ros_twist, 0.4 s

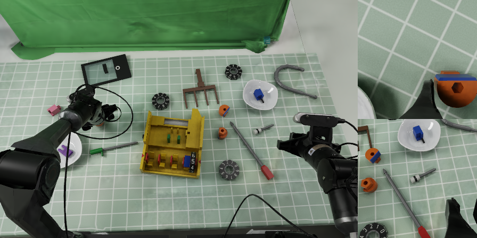R 263 -324 205, 63 -7 -77, -8 -100 3, 24. L 397 278 38, 30 16 -94, 47 -88 0, 58. Camera -1 -1 860, 44 0 -90, 0 -100 0

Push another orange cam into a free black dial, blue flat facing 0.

right_twist: {linear: {x: 0.000, y: 0.000, z: 0.000}, angular: {x: 0.00, y: 0.00, z: 0.00}}
right_gripper: {position: 0.023}
left_twist: {linear: {x: -0.001, y: -0.001, z: 0.000}, angular: {x: 0.00, y: -0.01, z: 0.00}}
left_gripper: {position: 0.016}
